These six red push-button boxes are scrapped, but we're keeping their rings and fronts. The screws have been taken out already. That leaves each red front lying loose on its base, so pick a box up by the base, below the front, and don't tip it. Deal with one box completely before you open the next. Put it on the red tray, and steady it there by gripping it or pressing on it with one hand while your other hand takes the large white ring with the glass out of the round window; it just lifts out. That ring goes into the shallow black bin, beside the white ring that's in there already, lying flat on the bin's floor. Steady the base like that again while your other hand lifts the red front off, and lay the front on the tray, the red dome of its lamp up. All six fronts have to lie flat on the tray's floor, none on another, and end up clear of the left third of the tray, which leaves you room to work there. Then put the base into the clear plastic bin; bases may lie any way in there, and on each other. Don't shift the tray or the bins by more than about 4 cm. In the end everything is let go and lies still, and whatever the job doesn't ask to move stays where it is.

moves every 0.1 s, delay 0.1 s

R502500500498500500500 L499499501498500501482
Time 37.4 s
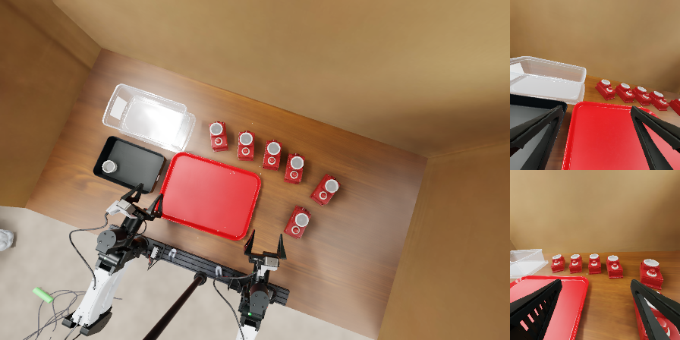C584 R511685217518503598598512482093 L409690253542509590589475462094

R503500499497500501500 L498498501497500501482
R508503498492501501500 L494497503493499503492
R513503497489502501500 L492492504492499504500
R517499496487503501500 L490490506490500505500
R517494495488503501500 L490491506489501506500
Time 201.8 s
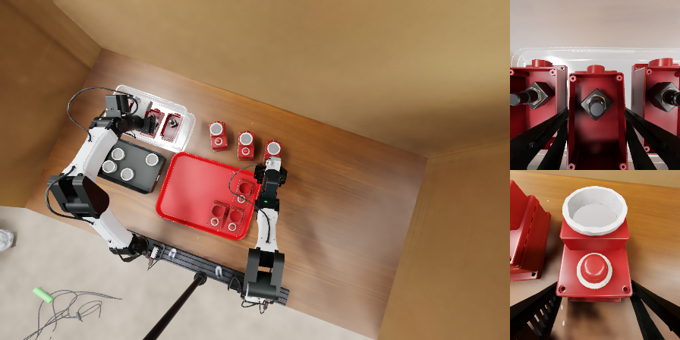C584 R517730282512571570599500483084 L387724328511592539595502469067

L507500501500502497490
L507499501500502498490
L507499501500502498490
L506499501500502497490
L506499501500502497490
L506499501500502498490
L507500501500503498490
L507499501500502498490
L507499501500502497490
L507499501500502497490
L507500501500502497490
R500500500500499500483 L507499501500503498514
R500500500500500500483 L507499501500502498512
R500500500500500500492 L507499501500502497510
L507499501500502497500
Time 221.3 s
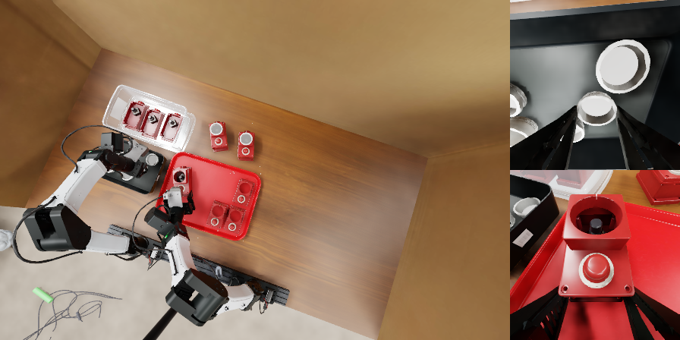C584 R422729252498570572600501502067 L376729276500600499592500460054

L500501500500499500505
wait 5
L499485505502499500500
L499471511505500501500
L499453512506500501500
L499437514508500501500
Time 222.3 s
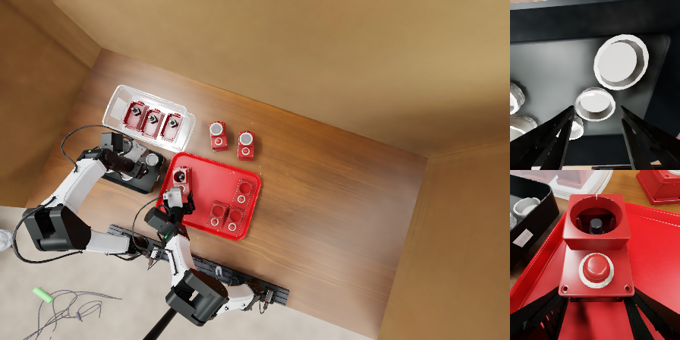C584 R422729252498570572600501502067 L376727275500600496592499460062

L509429512510499500500
L520429512510498500500
L533446508508494500500
L540462506507489500500
L534474503506487499500
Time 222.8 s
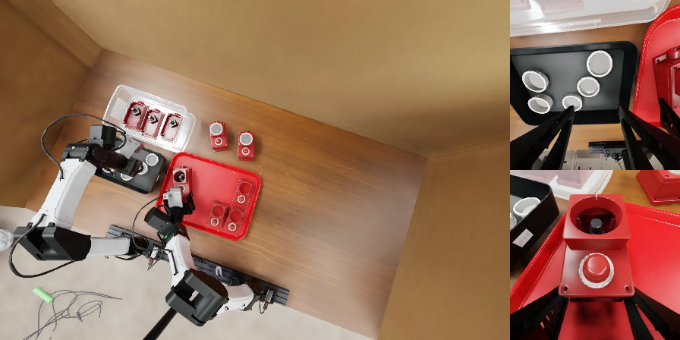C584 R422729252498570572600501502067 L383708276500600498592500461062

L533481501504485500520
L536485501503484500520
L534487502503485500510
L535488502503484499500
L538488501502483499500
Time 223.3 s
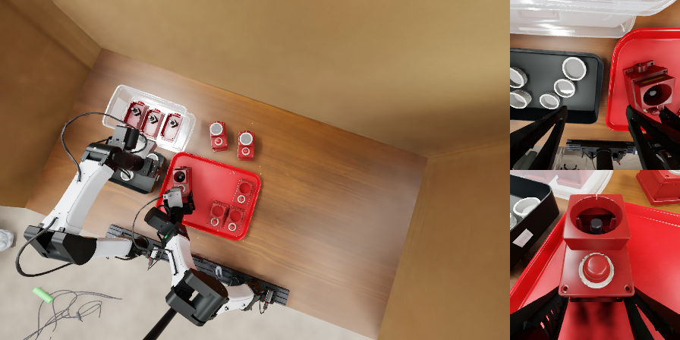C584 R422729252498570572600501502067 L398706274499600498596500474081

L535489501501484499500
L537491500501484499500
L539492499501483499500
L537492499501484499500
L534502495500485499500
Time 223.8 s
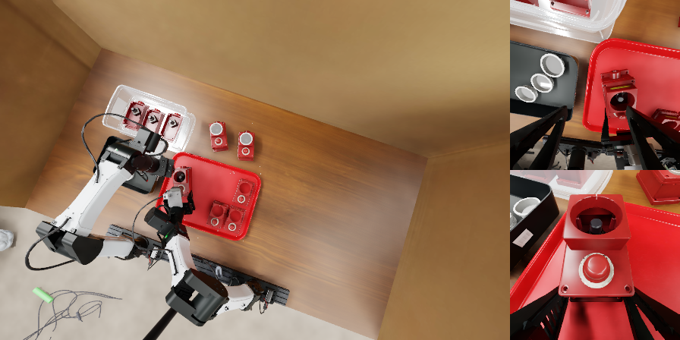C584 R422729252498570572600501502067 L413706273499600497599501489081

L529510492500486499500
L527515489499488499500
L517512490498491500500
L508514491497494500500
L504515493499496499500
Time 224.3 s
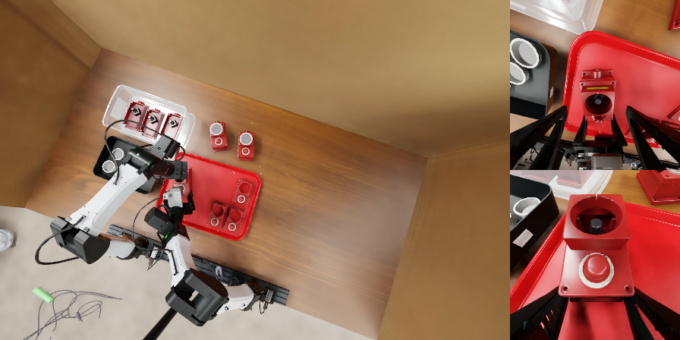C584 R422729252498570572600501502067 L423710270498600497600502501081

L503516492
L503514492
L503509494
L503506495
L503506495
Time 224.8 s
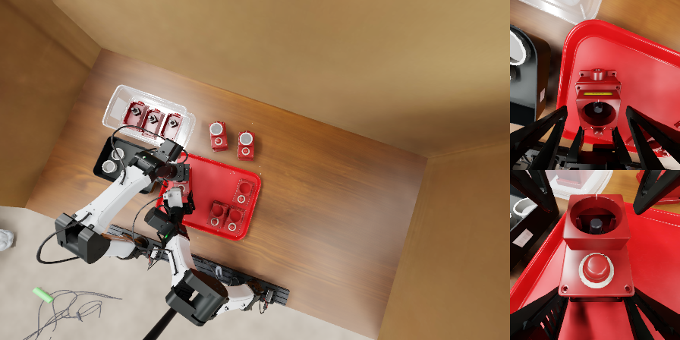C584 R422729252498570572600501502067 L423717268498600496600502503081

L503506495
L503506495
L503505495
L503502497
L503499497
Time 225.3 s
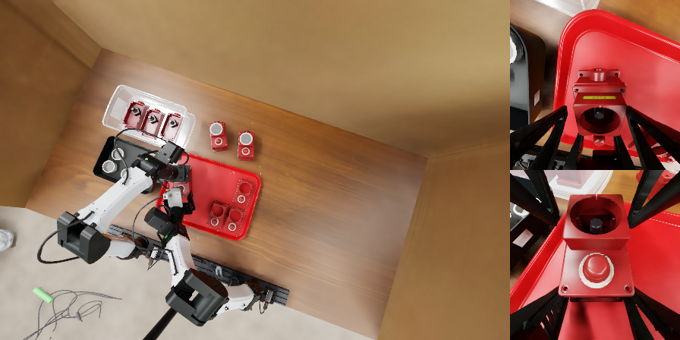C584 R422729252498570572600501502067 L423720267498600496600502503081

L504498498
L504498498
L504498498
L503498498
L504498498
L503498499
L503498499
L503498499
L503498499
L503498499
L503498499
L502498499
L501498500
L501498500
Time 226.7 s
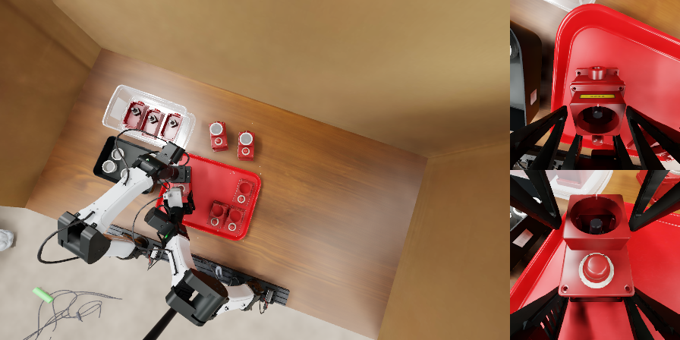C584 R422729252498570572600501502067 L423720266499600495600501504081

L500498500
L500498500
L500498500
L500498500
L500498500
L500498501
L500498501
L500498501
L500498501
L500498501500500500466
L500498501500500500466
L500498501500500500483
L500498501500501500492
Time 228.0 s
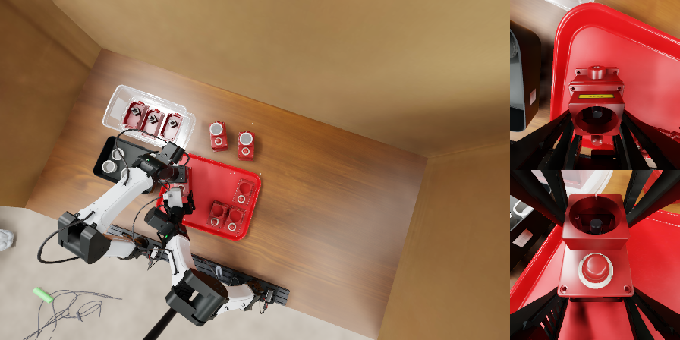C584 R422729252498570572600501502067 L423720266499600495600501504056

L500498501501500500492
L501498502501500499491
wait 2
L502490504
L503481507502500499490
L504473509503500498490
L505469510504500498490
L501472512503500499490
L499476516502501499490
